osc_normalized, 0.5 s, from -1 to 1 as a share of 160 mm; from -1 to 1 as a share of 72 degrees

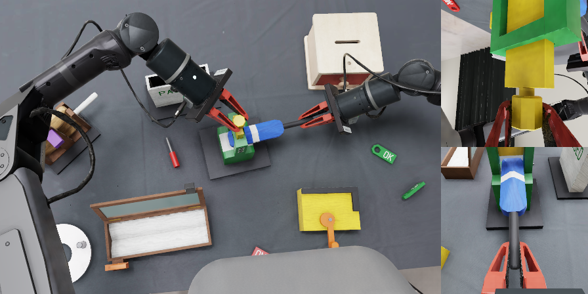R 426 -150 112, -10 79 -61, 99 10 -4, 12. L 406 6 240, -54 -66 -52, 78 -63 0, 22. Camera 211 64 921, 22 -3 -98, -12 -99 0

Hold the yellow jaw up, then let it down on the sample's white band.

[-0.019, 0.104, -0.004, 0.004, 0.004, 0.003, 1.00, 0.000, 0.000, 0.000, 0.000, 0.000, 0.000, 0.67]
